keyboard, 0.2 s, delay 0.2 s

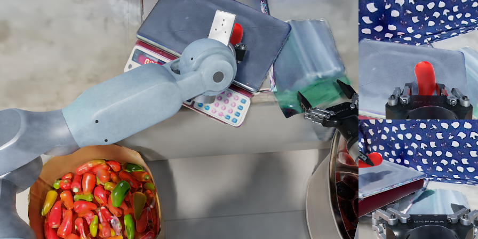R 337 824 439, -30 29 91, 95 1 32, 104. L 122 773 527, 25 72 65, 94 -1 -34, 45. Camera 1381, 0 92 39, 100 0 0

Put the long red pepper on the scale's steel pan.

L> d1 f10 w1 x11
